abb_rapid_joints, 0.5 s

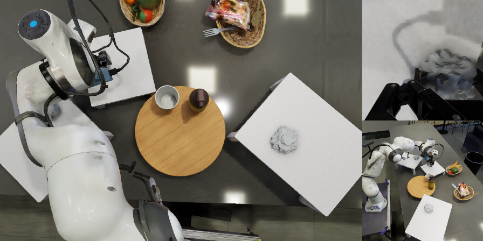R joints 24 37 4 -83 -3 121 5, 636 335 83, 1 0 -100, -39 92 -1, 75. Camera 425 20 899, 8 2 -100, 8 -100 -1
MoveAbsJ [24.4,36.8,4.4,-83.3,-3.3,120.7,5.3], vmax, fine, tool0;
g_MoveTo 74.6;

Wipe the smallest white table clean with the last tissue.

MoveAbsJ [25.0,36.9,4.7,-84.3,-3.1,121.0,6.5], vmax, fine, tool0;
g_MoveTo 34.9;
